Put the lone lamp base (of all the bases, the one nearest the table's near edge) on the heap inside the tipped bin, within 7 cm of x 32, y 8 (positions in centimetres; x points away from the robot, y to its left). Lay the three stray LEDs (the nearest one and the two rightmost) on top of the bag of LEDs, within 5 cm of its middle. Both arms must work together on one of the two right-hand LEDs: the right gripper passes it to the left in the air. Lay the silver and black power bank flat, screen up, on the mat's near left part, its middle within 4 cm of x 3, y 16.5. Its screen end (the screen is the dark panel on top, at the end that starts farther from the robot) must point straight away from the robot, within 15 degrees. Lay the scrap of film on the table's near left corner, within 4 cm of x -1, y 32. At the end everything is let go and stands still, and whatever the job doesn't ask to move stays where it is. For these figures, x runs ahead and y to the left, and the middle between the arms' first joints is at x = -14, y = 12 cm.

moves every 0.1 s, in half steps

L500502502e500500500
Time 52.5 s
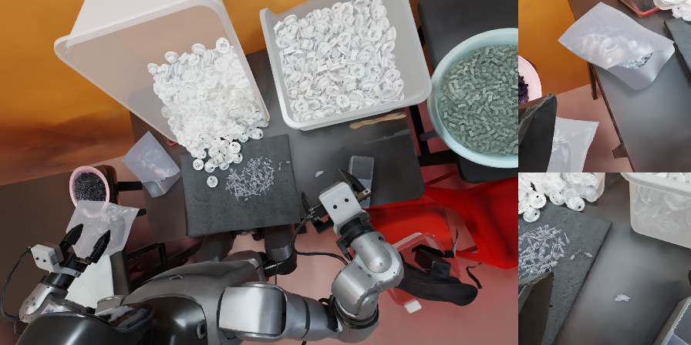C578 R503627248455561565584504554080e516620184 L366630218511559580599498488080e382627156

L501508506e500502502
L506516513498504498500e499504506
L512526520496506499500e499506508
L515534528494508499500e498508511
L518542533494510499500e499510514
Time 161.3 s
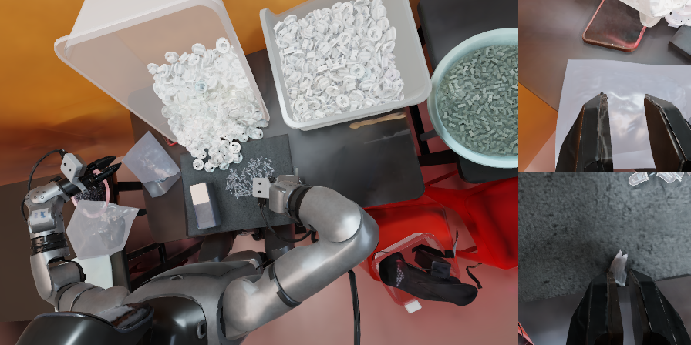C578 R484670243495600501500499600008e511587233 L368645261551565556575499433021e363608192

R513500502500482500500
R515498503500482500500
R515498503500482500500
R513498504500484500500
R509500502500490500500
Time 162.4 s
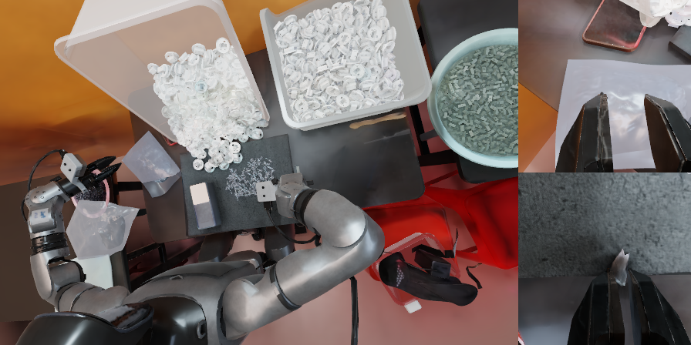C578 R486670243494600499486500599007e512586231 L368645261551565556575499433021e363608192

hold
hold
hold
hold
hold
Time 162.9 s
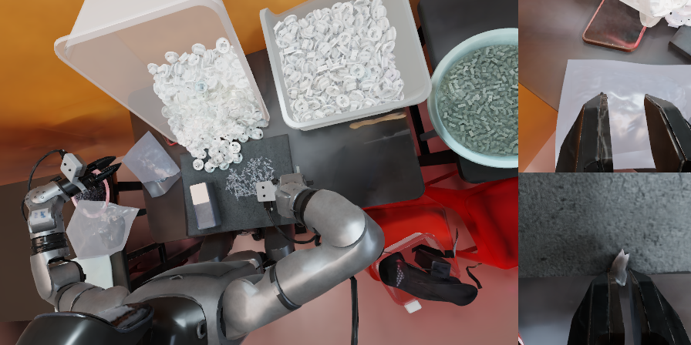C578 R486670244495600499486500599007e512586231 L368645261551565556575499433021e363608192

R500500500498500502512
R500500500498500502512
R500500500498500500507
hold
hold
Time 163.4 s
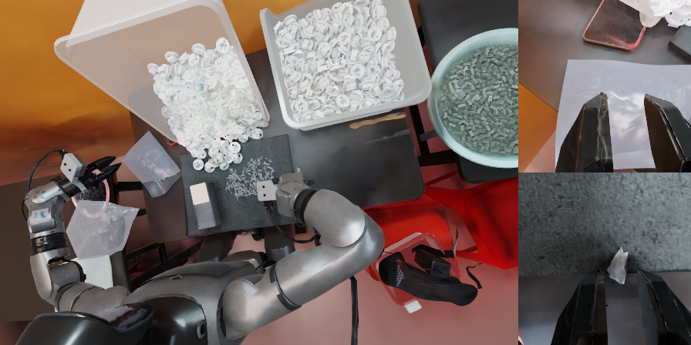C578 R487670244495600499486500599018e512586231 L368645261551565556575499433021e363608192

hold
R498496500
R498494500
R500494500499500516500
R504496499496500533500
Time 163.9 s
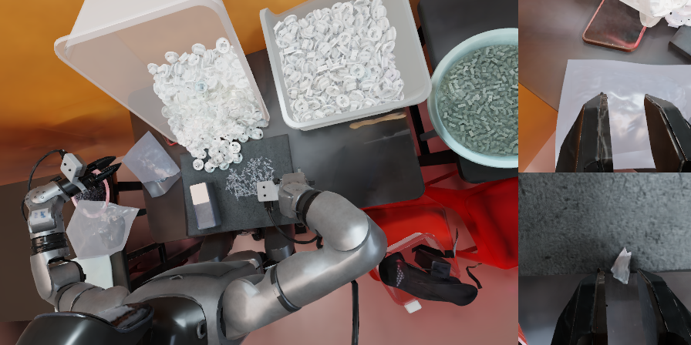C578 R487669243489599497487501599018e513586230 L368645261551565556575499433021e363608192

R504498501494500544500
R500498502495498548500
R496500503495498542500
R499502504498500533500
R499502504498500523500
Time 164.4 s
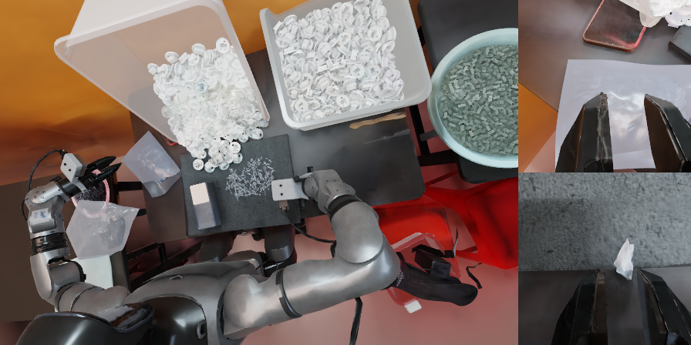C578 R488670243462592493487502599018e517587225 L368645261551565556575499433021e363608192

R494502503499500514500
R492502503499500506500
R492504499
R494504499
R496504499
R498504498
R496504499
R496504499
R496504499
R496504499
R498504498
R500500500
R502494502
R505494503
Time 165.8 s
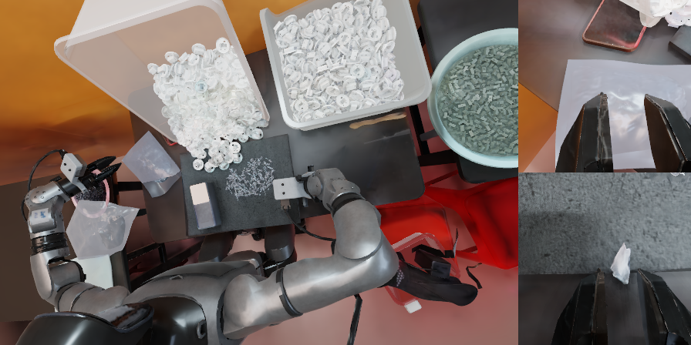C578 R487670243459591493486502599018e517588225 L368645261551565556575499433021e363608192

R507496505
R507498505
R507500505
R505500503
R504504501
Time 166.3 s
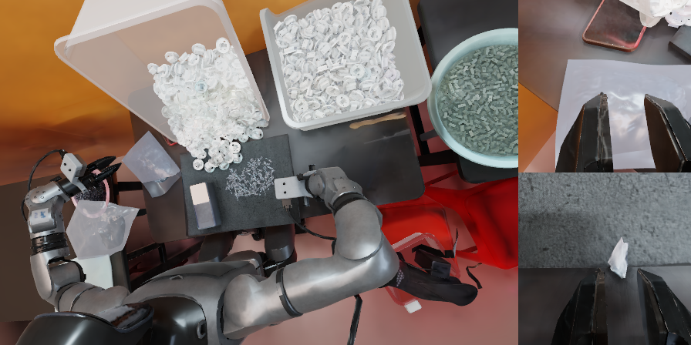C578 R488670244458591493486502599018e517588225 L368645261551565556575499433021e363608192

R502508502
R500508502
R498504502
hold
R496502499
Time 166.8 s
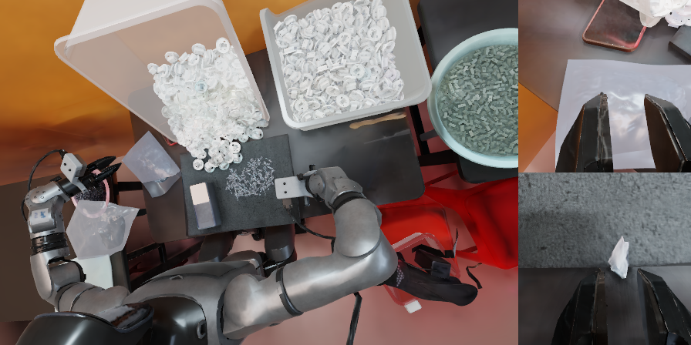C578 R488671244458591492486502599018e516589225 L368645261551565556575499433021e363608192

R491502498
R491502498
R491500498
R492498499
R492498499
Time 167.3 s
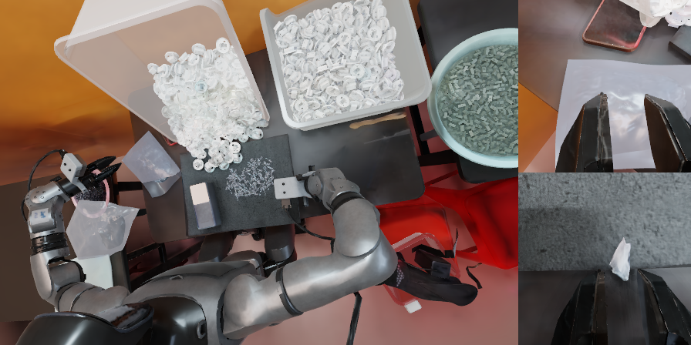C578 R488671244460591493487502599018e516589226 L368645261551565556575499433021e363608192

R492498499
R492498499
R492498501
R492498501
R492498499
R492498499
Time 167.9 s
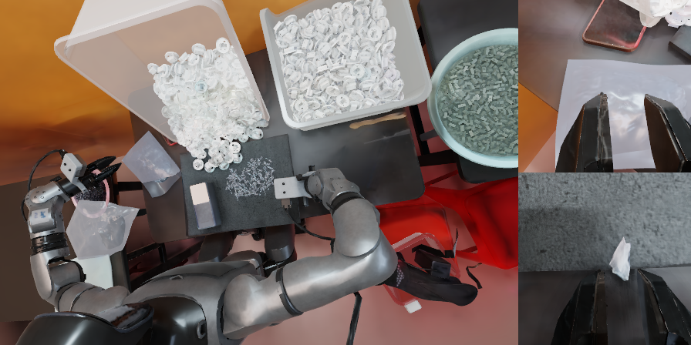C578 R488671244460591493488502599018e516589226 L368645261551565556575499433021e363608192

R494498501501500504494
R494498501501500504494
R494498503501500504491
R494498503502500502494
R496498503
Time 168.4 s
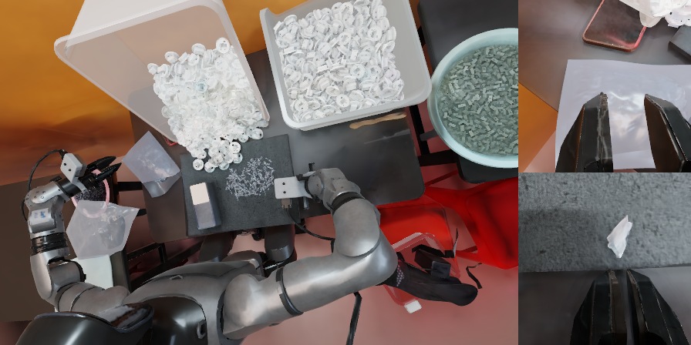C578 R488671244459591493488502599006e516589226 L368645261551565556575499433021e363608192

R496498501
R496498501
R496498501
R500498502
R502498502
R502498502
R504498501
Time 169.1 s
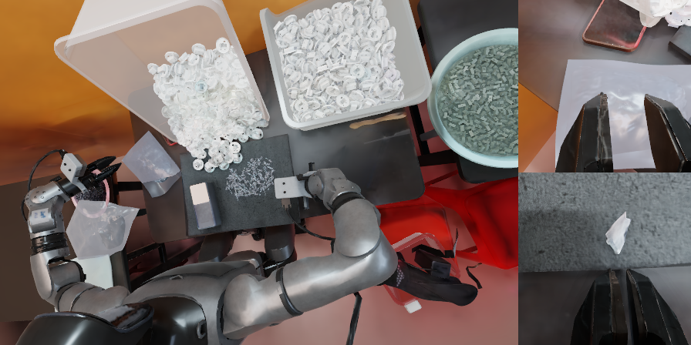C578 R488671244459591494488502599006e516589225 L368645261551565556575499433021e363608192

hold
hold
hold
hold
hold
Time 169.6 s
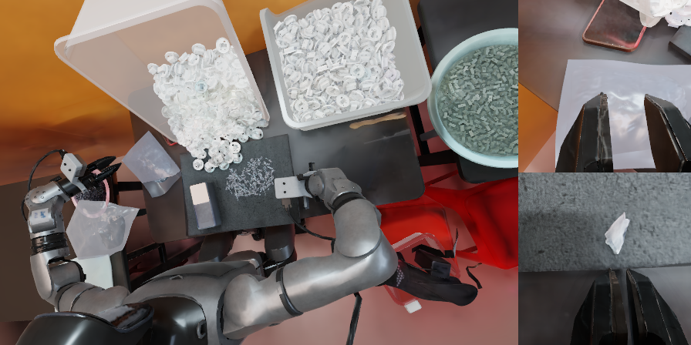C578 R488671244458591494488501599006e516588225 L368645261551565556575499433021e363608192

hold
hold
R504492501500500500509
R506484501500500500509
R504486501503484495525
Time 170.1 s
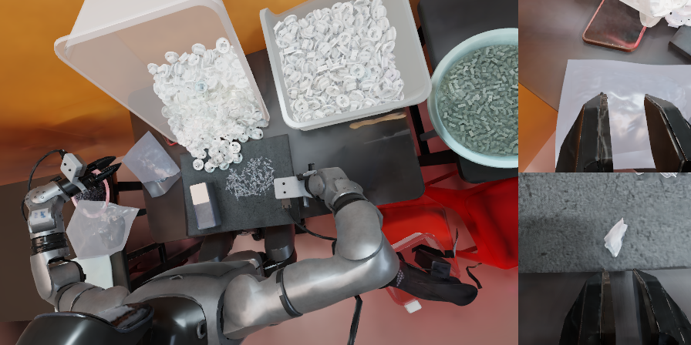C578 R487669244457590494487501599013e517588225 L368645261551565556575499433021e363608192

R504496499506470487520
R502502498507460482511
R502504498509458482500
R504504497509458482500
R502504500509456482500
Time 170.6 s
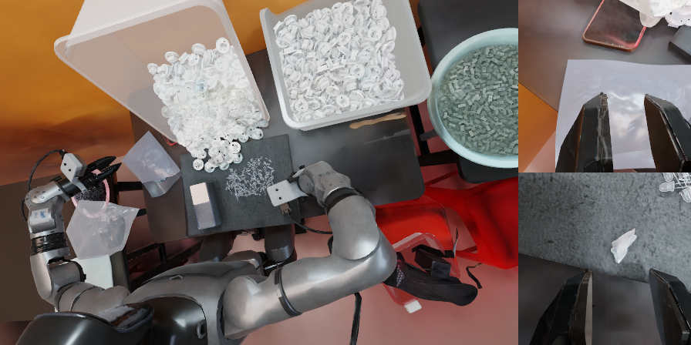C578 R486668244467594488458497590033e515587226 L368645261551565556575499433021e363608192

R500504500511456482500
R500504502511456482500
R502504502511458482500
R501504504511456484500
R501502504511456484500
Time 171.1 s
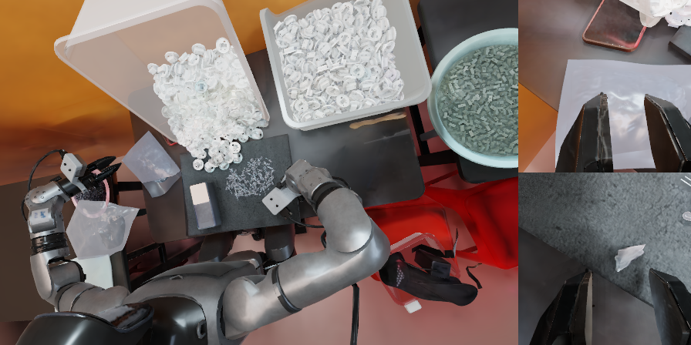C578 R484668243482597485429497571033e513587229 L368645261551565556575499433021e363608192

R501502504511456484500
R501502504511458484500
R501502504511458484500
R501502504513458483500
R499502504513456483500
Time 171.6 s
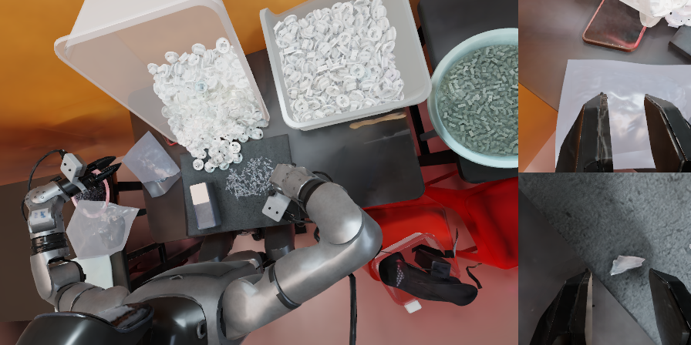C578 R483669243496599488410501543033e511587232 L368645261551565556575499433021e363608192

R499502504513456483500
R497500507511456484500
R497500507511458484500
R497500507514458485500
R499500506510472490500
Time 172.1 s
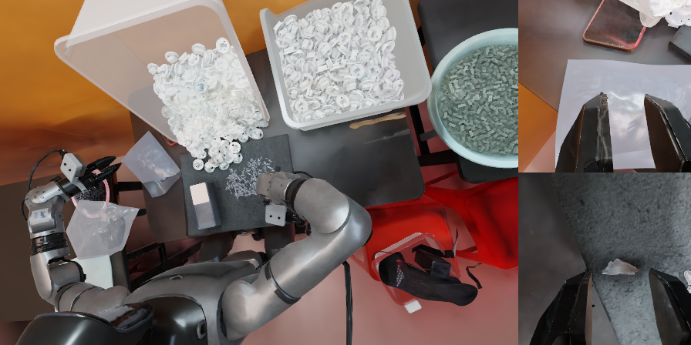C578 R482669243508600496401509512033e508587236 L368645261551565556575499433021e363608192

R501500508507488495500
R501500508
R501500506
R501500506
R501500506
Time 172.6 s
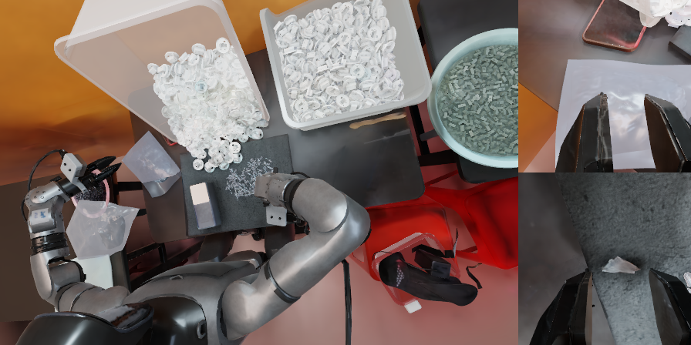C578 R482669243510600497401510509033e507587236 L368645261551565556575499433021e363608192

R501500504
hold
hold
hold
R500502500
R500510500498502500500
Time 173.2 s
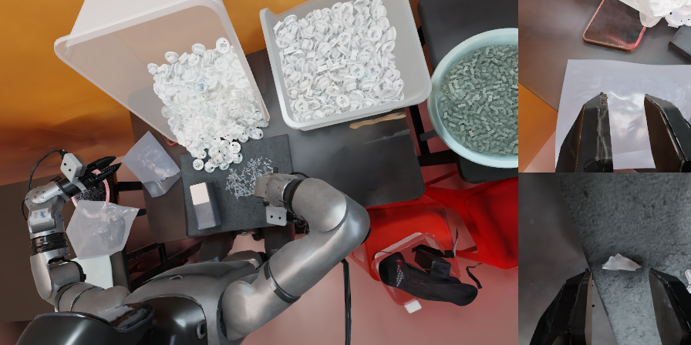C578 R482669244510599498401510509033e507587236 L368645261551565556575499433021e363608192

R500516500
R500520498496504503500
R502516500
R502512500
R504510497
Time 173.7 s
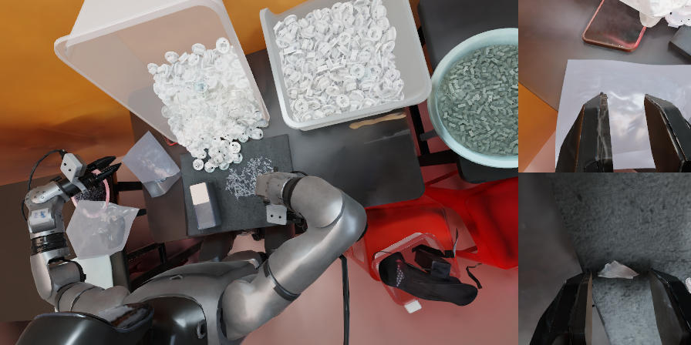C578 R482671244509600497401509509033e506588237 L368645261551565556575499433021e363608192

R504508497
R503504495
R501502496
R500500500500500500500
R500500500
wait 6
R502504498
R501506496
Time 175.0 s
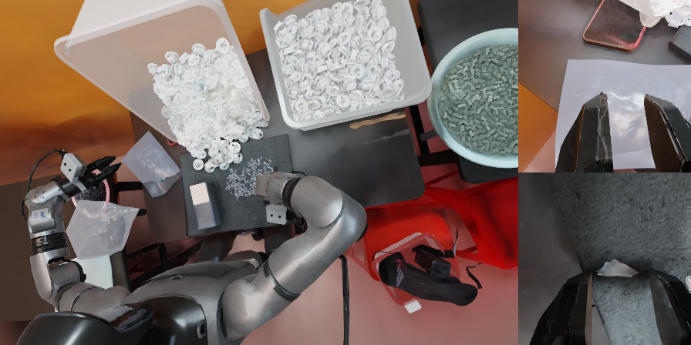C578 R481671244509600498401509509033e506588237 L368645261551565556575499433021e363608192

R503506493
R503506493
R503506493
R503506493498500500487
R503506493498500500487
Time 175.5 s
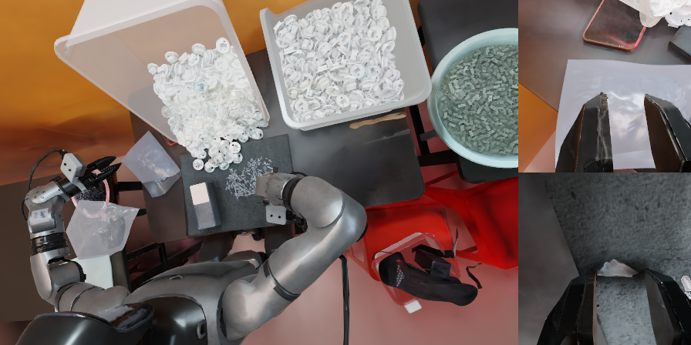C578 R481671244508600498401508509028e506588237 L368645261551565556575499433021e363608192

R505506493498500498492
R505506493
R505506493
R505506493
R507506493498502498506
R507506493
R507506493
R507506493
R507506493
R507506493
R507506493
R507506493
R505500495
R505494495
R503488495
R504484497
R500488500
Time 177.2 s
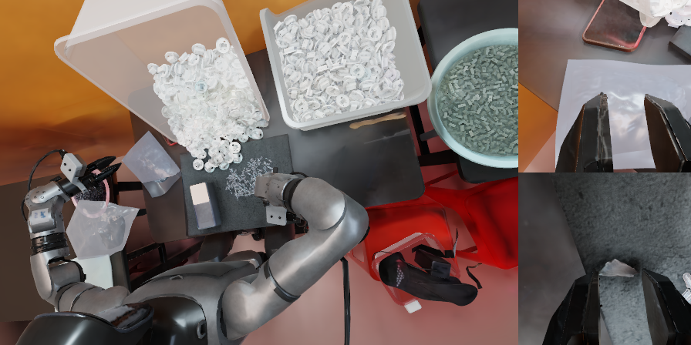C578 R482669244509600498401509509024e507588237 L368645261551565556575499433021e363608192

R500494500
hold
hold
hold
hold
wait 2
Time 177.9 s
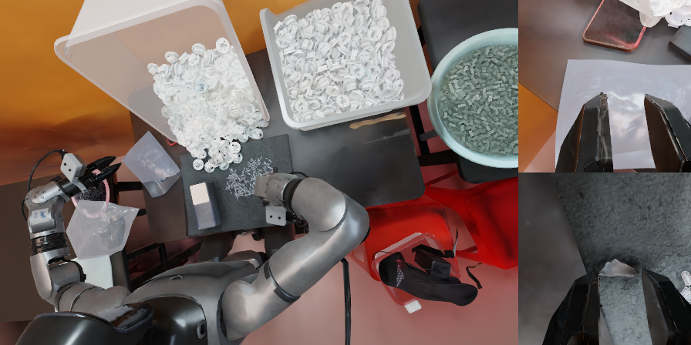C578 R481669244509600498401509509024e507587236 L368645261551565556575499433021e363608192

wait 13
R472466489492506503500
R443432478487512508500
R412418463480520514500
R398424454474524515500
R392428453472526515500
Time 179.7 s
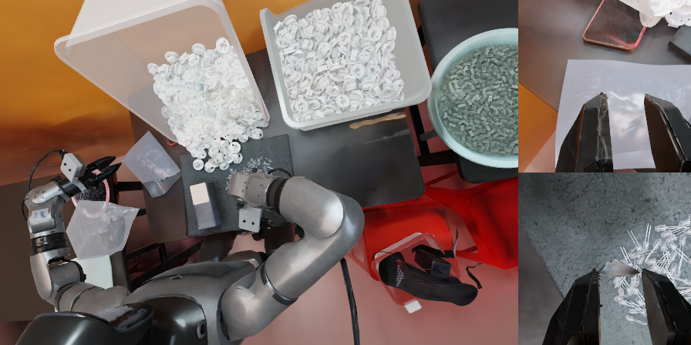C578 R469657240502599489402504518024e505582237 L368645261551565556575499433021e363608192

R390426455474526515500
R390426457474528515500
R388424458474528515500
R391424461474530515500
R389422462476528515500
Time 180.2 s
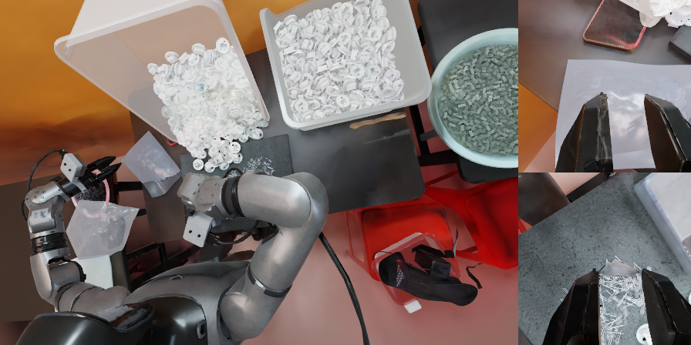C578 R446641230489595471406500534024e494578242 L368645261551565556575499433021e363608192

R425448479486522511500
R462474493493512507500
R489492504499506504500
R491496506
R493496505
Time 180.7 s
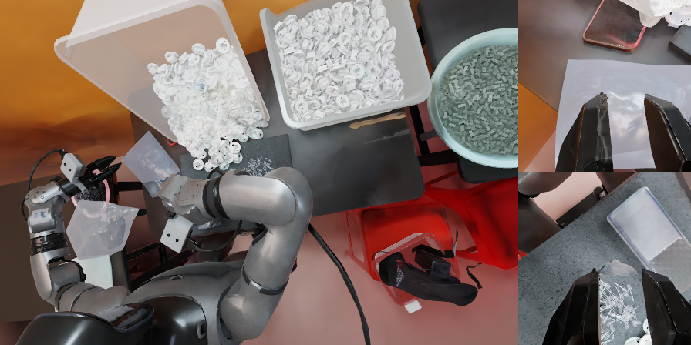C578 R437635227483593466409499542024e489576244 L368645261551565556575499433021e363608192

R493496505
R494498503
R496500503
hold
hold
